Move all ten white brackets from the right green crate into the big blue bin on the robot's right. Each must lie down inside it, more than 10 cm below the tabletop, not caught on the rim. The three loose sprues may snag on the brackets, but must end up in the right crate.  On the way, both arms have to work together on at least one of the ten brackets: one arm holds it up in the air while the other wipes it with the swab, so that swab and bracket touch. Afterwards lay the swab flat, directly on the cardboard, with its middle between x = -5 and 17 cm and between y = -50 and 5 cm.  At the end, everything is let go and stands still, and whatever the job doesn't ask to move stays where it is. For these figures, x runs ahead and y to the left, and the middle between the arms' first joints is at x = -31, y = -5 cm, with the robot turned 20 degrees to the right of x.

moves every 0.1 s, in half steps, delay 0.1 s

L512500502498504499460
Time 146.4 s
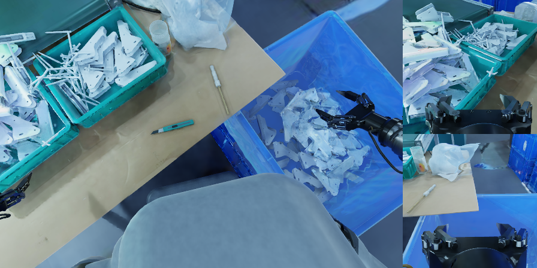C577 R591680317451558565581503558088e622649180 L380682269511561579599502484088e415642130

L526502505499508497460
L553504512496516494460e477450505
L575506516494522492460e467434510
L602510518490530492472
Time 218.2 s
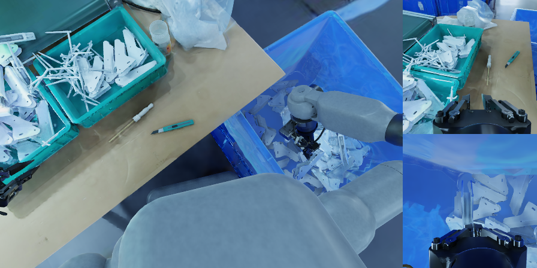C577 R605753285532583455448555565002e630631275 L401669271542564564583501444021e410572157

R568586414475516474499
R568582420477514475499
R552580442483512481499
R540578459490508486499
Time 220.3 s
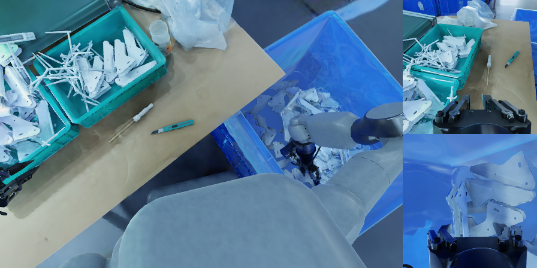C577 R619786269533577446465563569077e621648283 L401669271542564564583501444021e410572157

R481392574530496517500
R470394585524494515500
R475396603528492512500
R482396600526494511500
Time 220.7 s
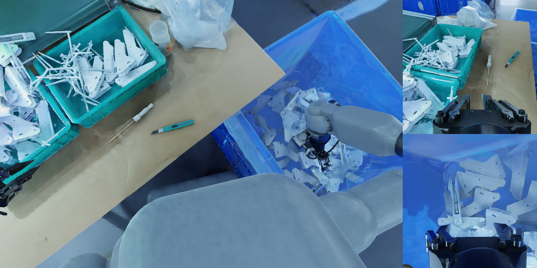C577 R617764285526590465458543580079e635631265 L401669271542564564583501444021e410572157

R482396600526494511500
R485396603528494512500
R486396601528494512500
R488396602526494509500
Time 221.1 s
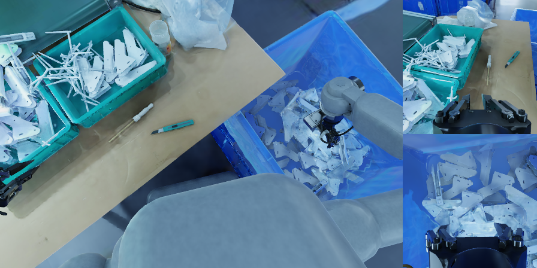C577 R615742305520597483451525584079e640627251 L401669271542564564583501444021e410572157

R489394600526492509500
R489394600526494509500
R490394600526496509500e500490494
R492394601526494509500e499488502
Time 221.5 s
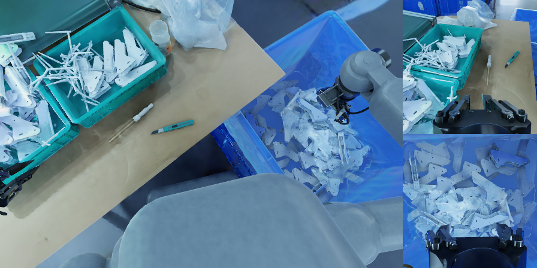C577 R612720326514599502446505584079e641627246 L401669271542564564583501444021e410572157

R494396597525494509500
R491396599525494509500
R483394598526492509500
R476390593526492509500
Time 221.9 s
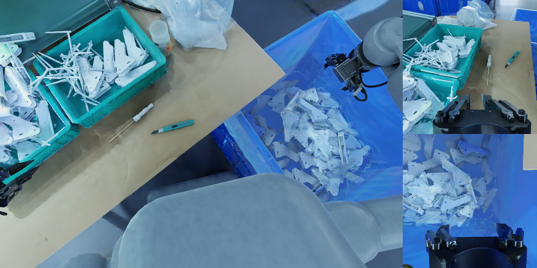C577 R610698346506598521442486580079e640627249 L401669271542564564583501444021e410572157

R463390587525490507500
R454390584523488506500
R440392576522484503500
R431394569522484503500
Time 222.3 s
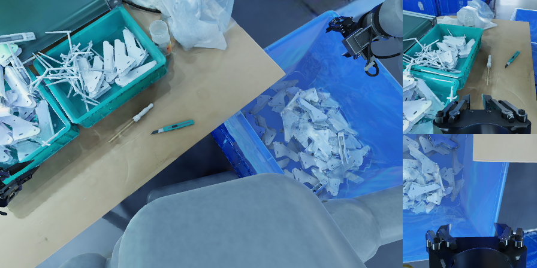C577 R601676363499593538437470571079e638627256 L401669271542564564583501444021e410572157

R416398560521482501500
R408402551520480498500e473506565
R444442527513486498500e482510540
R485488506
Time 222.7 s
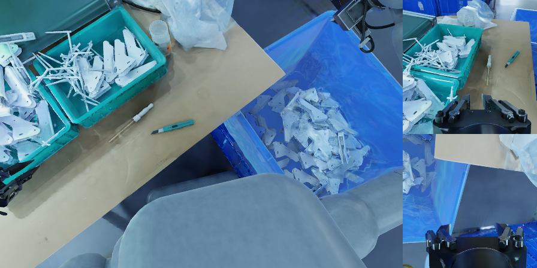C577 R585656375493586550428461557079e634627268 L401669271542564564583501444021e410572157

R504504499
hold
R451464513505490498500
R405428524512482496500
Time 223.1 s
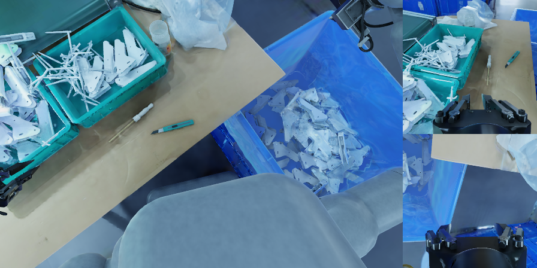C577 R583654375493586551427461556079e633627270 L401669271542564564583501444021e410572157

R377414525517476495500
R382422516513476492500
R376432510511476491500
R375436507511476491500
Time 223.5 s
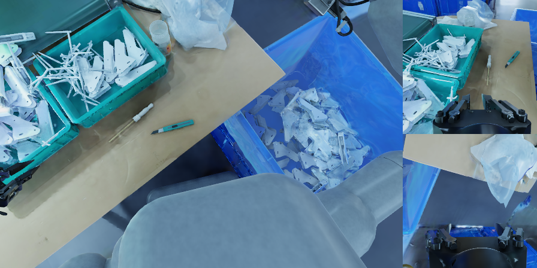C577 R558639379487581557417459539079e625620283 L401669271542564564583501444021e410572157

R370452501508476490500
R367462498506476489500
R364480491504476489500
R365494487502478488500
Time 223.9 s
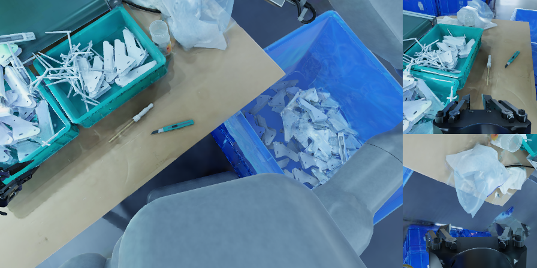C577 R534630380483579559410463523079e614612294 L401669271542564564583501444021e410572157

R366518479500480487500
R369530474498480487500
R376550465492482487500e417466537
R383564464490484486500e415468532
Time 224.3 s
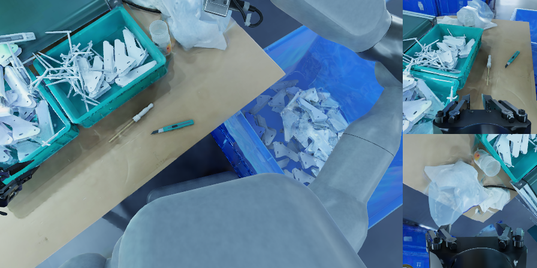C577 R501633374480581555404473506079e594605305 L401669271542564564583501444021e410572157

R392572463490486486500
R396580458489488488500
R399588456488488487500
R401590457488488485500e400490518
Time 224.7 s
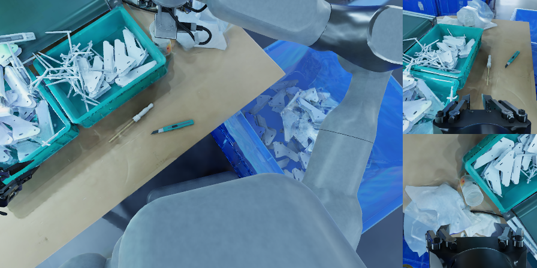C577 R480646367482586548402481498079e578602311 L401669271542564564583501444021e410572157

R401590457488490487500e394488512
R404584460490490486500
R413584465489490488500
R418586467489492490500
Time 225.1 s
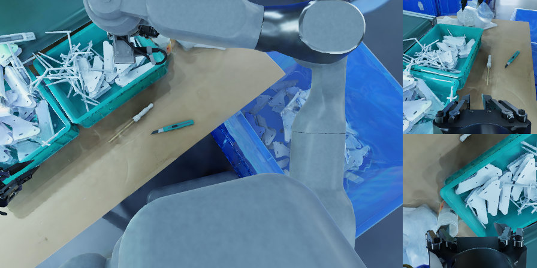C577 R456667356488592538401491489079e554602315 L401669271542564564583501444021e410572157

R439580485493496491500e420506493
R451576494494496494500e434502490
R476560513
R487554514499500497500
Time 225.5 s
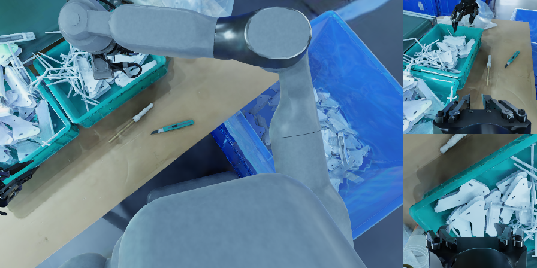C577 R444681352491594532401496485079e538605314 L401669271542564564583501444021e410572157

R496540511
R499528508
R502512507e495490496
R501506503e495486496
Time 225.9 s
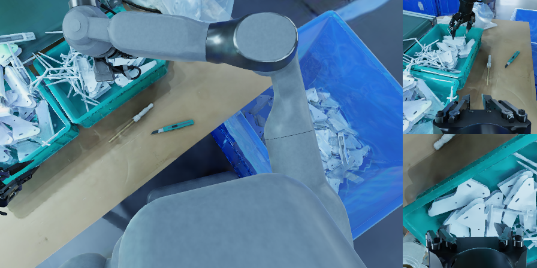C577 R442690354492595531401496485079e535609314 L401669271542564564583501444021e410572157

R501496504
hold
hold
R500508506
R499518508
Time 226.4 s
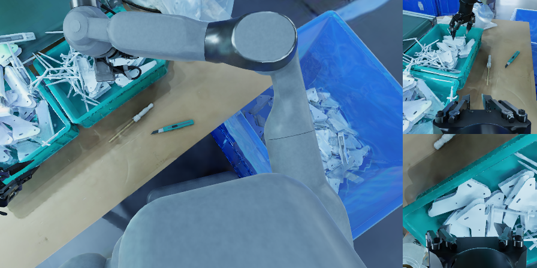C577 R442690354492594532401496485079e534608314 L401669271542564564583501444021e410572157

R500534513
R501544515497498501500
R501542515
R503536516
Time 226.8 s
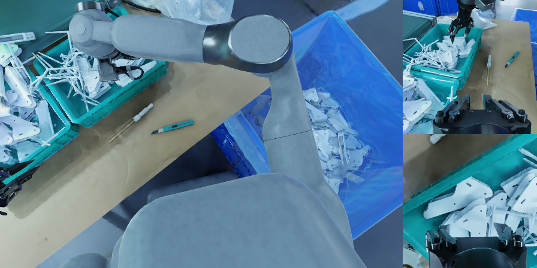C577 R441697357491595531401496484079e534611314 L401669271542564564583501444021e410572157

R499528510
R499522504
R499510502
R502504501
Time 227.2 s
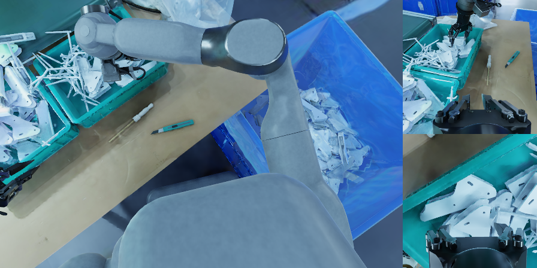C577 R441702359491595531401495484079e533614315 L401669271542564564583501444021e410572157

hold
hold
R500502500501500498465
R500500500501500498465
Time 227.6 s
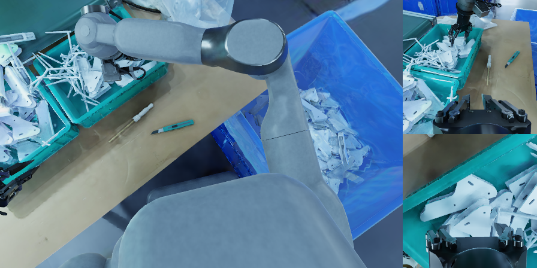C577 R441702359491595531401496485074e533614315 L401669271542564564583501444021e410572157

R500500500500500500476
R502500501500500500479
R502488501508500503479
R502478501515500505479
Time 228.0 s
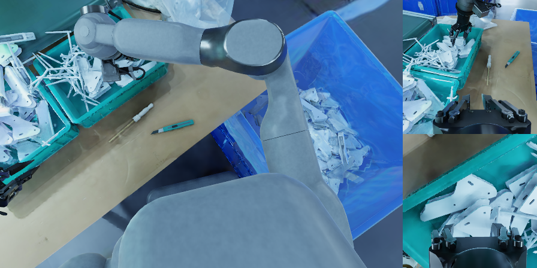C577 R441701359491594532401496485066e533613315 L401669271542564564583501444021e410572157

R501458496518498504490
R502444494516498503490
R499436496513498505490e522478499
R501436498513498505490e522480499
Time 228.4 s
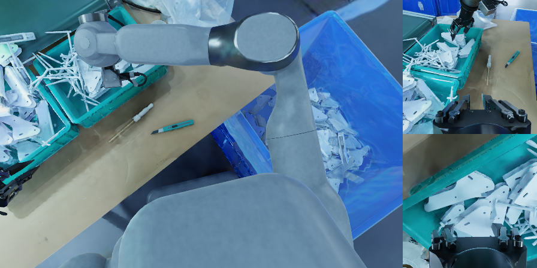C577 R442692359488590543401495484066e537608315 L401669271542564564583501444021e410572157

R499454496511498504490
R499468497510498501490
R501486498
R500494500
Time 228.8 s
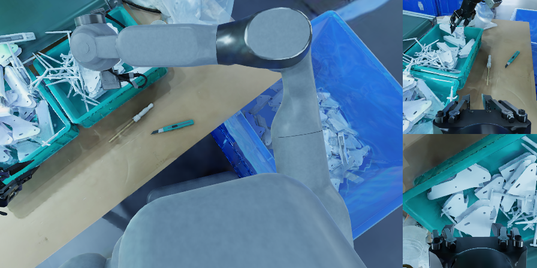C577 R442684358486586549402494482066e540605314 L401669271542564564583501444021e410572157

hold
hold
R511490500503502499490
R522484499503504497490
R542468495507506492490
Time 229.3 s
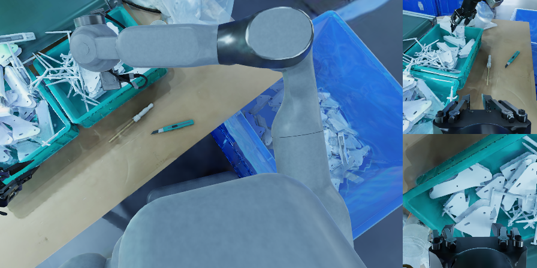C577 R442683358487586550402494483066e540604314 L401669271542564564583501444021e410572157

R560456493512510489490
R580440490516514484490
R600432486517516481490e520416467
R612432482515522480490e522408461
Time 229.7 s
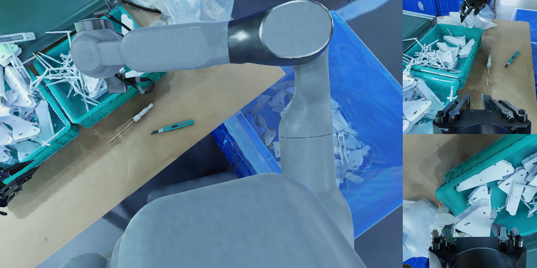C577 R458673357500581558400506493066e544595311 L401669271542564564583501444021e410572157

R624434484516528478490
R628452479510536482490
R633462476509540486490e497390418
R639474478506546487490e492404419
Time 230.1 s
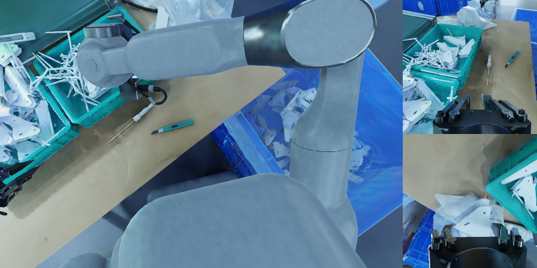C577 R483662352525575561403518518066e548576302 L401669271542564564583501444021e410572157

R640488475504552489490
R639510472500558494490
R635524466496560499490e503470467
R632538468492564504490e515486486
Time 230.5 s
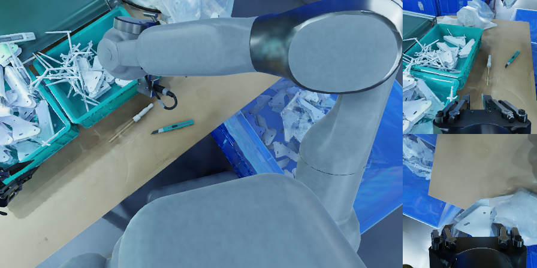C577 R512662346551573545419523554066e548564290 L401669271542564564583501444021e410572157

R625548469491566507490
R621560468490568511490
R619570463487568512490e559524525
R617572462487570514490e564526522
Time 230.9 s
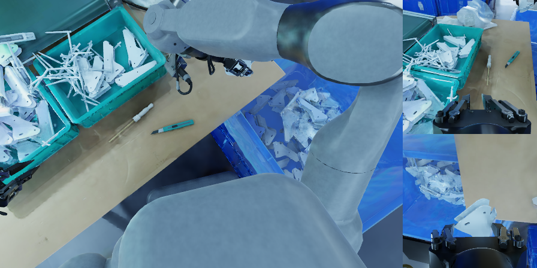C577 R535671339561578516448524582066e555564291 L401669271542564564583501444021e410572157

R617570467487570512490
R616572466487568512490
R612576465489566513490
R609580466491562514490e588542503
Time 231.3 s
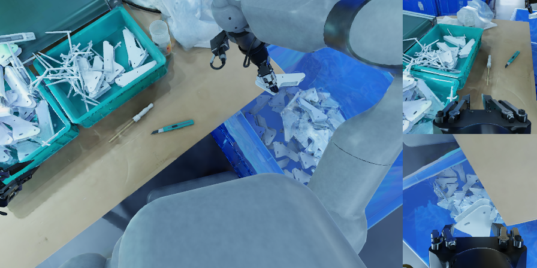C577 R562688331548584475497530595066e574573296 L401669271542564564583501444021e410572157

R607582465494560513490e582542497
R607584467497552509490
R603590466497548509490
R595596465502538507490
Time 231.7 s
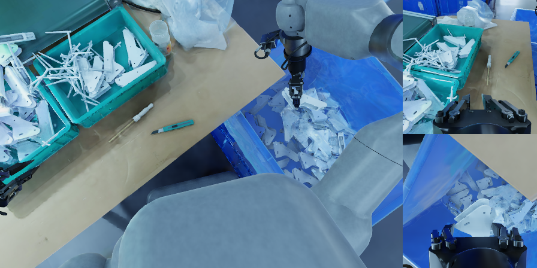C577 R584706324525586456532535588066e593583295 L401669271542564564583501444021e410572157

R593602469507528505490e560546487
R577610467510514501490e542540489
R576614471516502497490
R554622466521486495490
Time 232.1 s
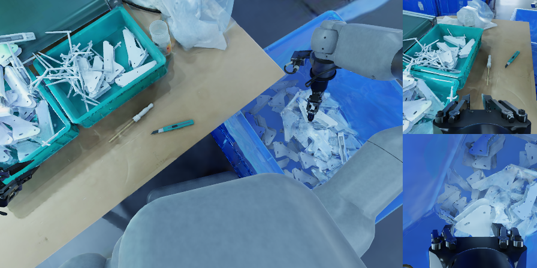C577 R603728319517590460545529585066e607594293 L401669271542564564583501444021e410572157

R547628468525476490490e528546497
R531620464522474491490e512546508
R531612464520476490490
R521598471513482494490
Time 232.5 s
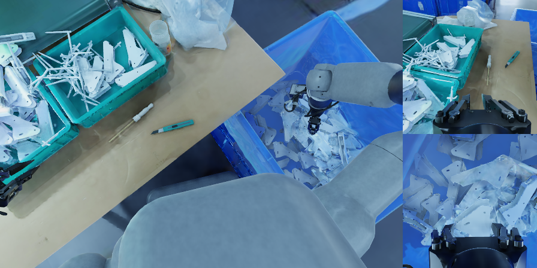C577 R613754315529594483531508595066e613604292 L401669271542564564583501444021e410572157

R510588476508490496490
R506570494507494498490e470542538
R505558491e458532542
R506538502
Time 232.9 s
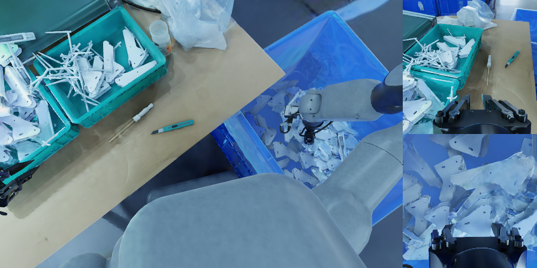C577 R615771311531594491525501597066e611615296 L401669271542564564583501444021e410572157

R504526499
R499514502e480506516
R499504502e483500513
hold
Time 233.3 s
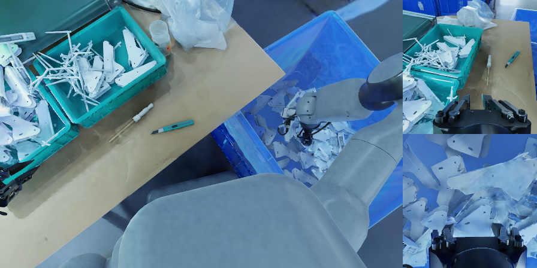C577 R615775311532594491524501597066e607618301 L401669271542564564583501444021e410572157

hold
hold
hold
R500500500500500500516
R500500500500500500516
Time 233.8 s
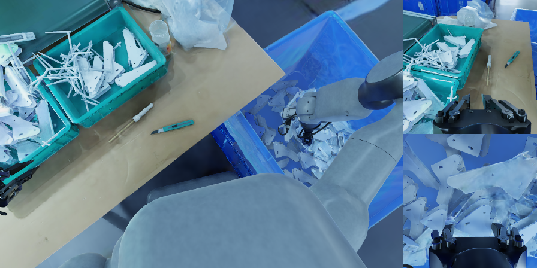C577 R616775311532594491524501597067e606618301 L401669271542564564583501444021e410572157

R499498502500500500512e475492517
Re467490520
R499486504
R496476499
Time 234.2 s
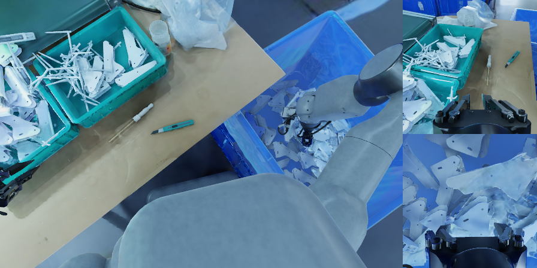C577 R615775312532594491524501597080e603617303 L401669271542564564583501444021e410572157

R485452501
R478432503499502504500e496436488
R456408504496506518500e510412465
R442392501493510527500
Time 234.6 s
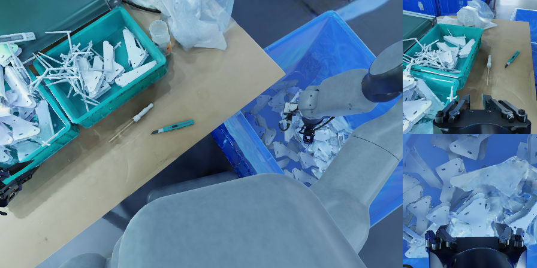C577 R612763312529595489525503597080e603606300 L401669271542564564583501444021e410572157

R435384505493514533500
R430380505491516537500
R425384510493510533500e554450413
R417390513496504528500e552468418
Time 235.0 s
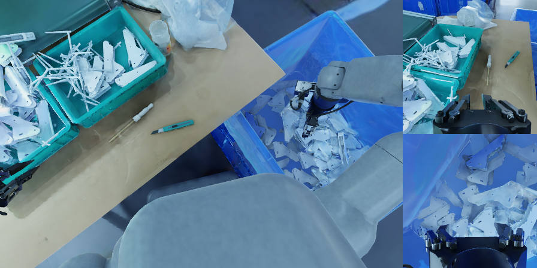C577 R600742312506598481532516593080e608589289 L401669271542564564583501444021e410572157

R400400518500496523500
R397406523504488514500
R388416523506480506500
R384422523508476503500e470466502
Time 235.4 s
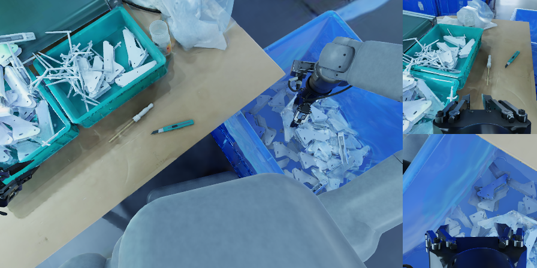C577 R579719316491598481525521594080e611580277 L401669271542564564583501444021e410572157

R380428522509472499500e453464513
R379434526512470496500
R376440527513466492500
R378446527514464490500
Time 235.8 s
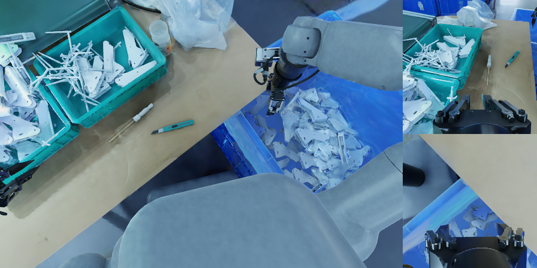C577 R554703322496599487506513599080e599571280 L401669271542564564583501444021e410572157

R376448529515462488500e373444519
R377448531517464489500e361446511
R377448538517464489500
R375448537514466490500
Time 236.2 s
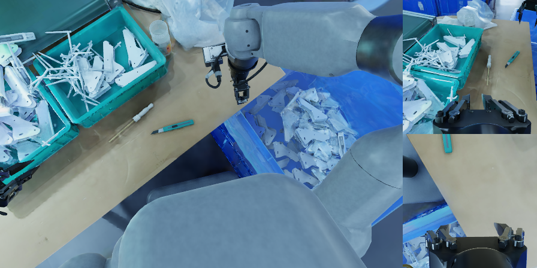C577 R528692328507600499480503598080e574561284 L401669271542564564583501444021e410572157

R372452540513468492500
R371456542511470493500
R370460546508476496500
R368464551504480499500e433538540
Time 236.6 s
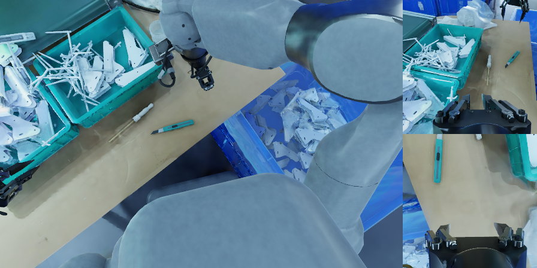C577 R506684335512599508460498592080e554558285 L401669271542564564583501444021e410572157

R368474558496490505500e448566564
R365486559487502512500
R378506564479512518500
R391518564474522521500e449626580
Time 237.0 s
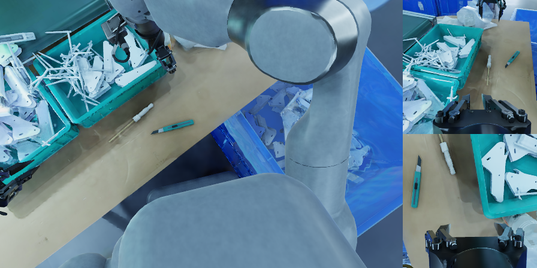C577 R479679345510599505453500588080e539569295 L401669271542564564583501444021e410572157

R417536556477522517500e474640580
R427548540479518518500
R452550517485512512500
R469550504491508507500
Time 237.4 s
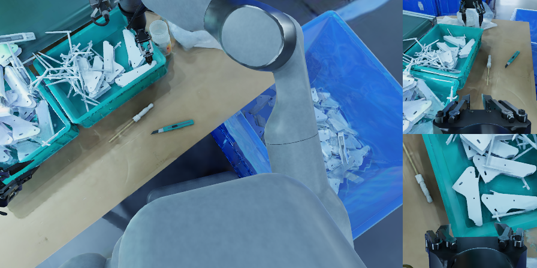C577 R462685355498599488464510593080e532596310 L401669271542564564583501444021e410572157

R484534497
R492526493
R497512497
R499506496
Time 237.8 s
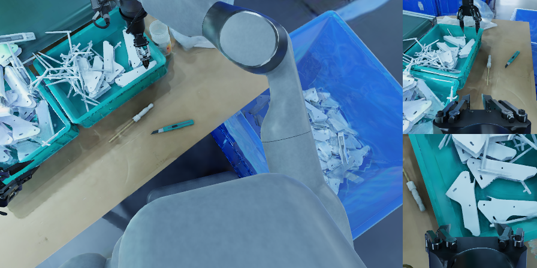C577 R458693356494599485467513593080e531605313 L401669271542564564583501444021e410572157

hold
hold
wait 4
R499510497500500500467
R498520495500500500467
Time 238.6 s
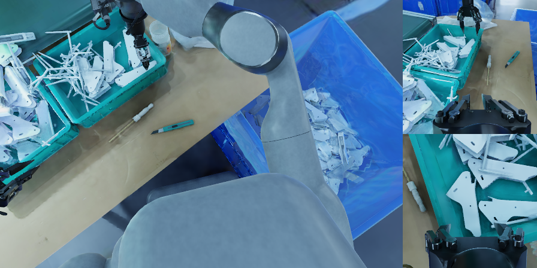C577 R458694355494599484467513593075e531606313 L401669271542564564583501444021e410572157

R499534491500498500477
R498542489500498500493
R498542487
R498538489
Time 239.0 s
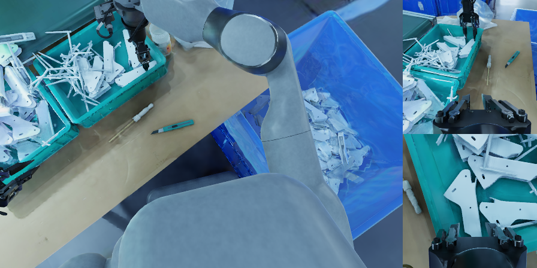C577 R458701354494599485466512593047e532609314 L401669271542564564583501444021e410572157

R500526494
R499520496
R501510498
Re497492497
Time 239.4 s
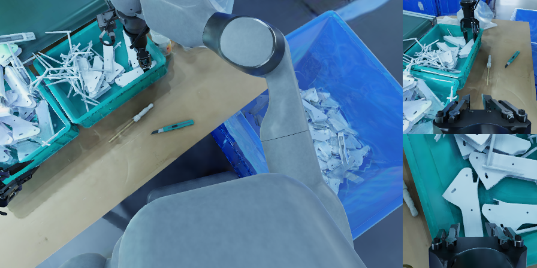C577 R457706353494599485466513593047e532611314 L401669271542564564583501444021e410572157

Re497490497
hold
hold
hold
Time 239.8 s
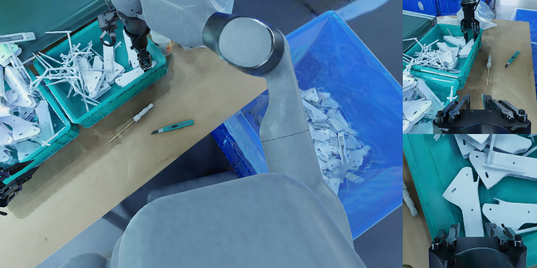C577 R458707353494599484466513593047e532610314 L401669271542564564583501444021e410572157

R498498499500498500465
R498496499500500500465
R499496502500500500476
R501496503500500500479
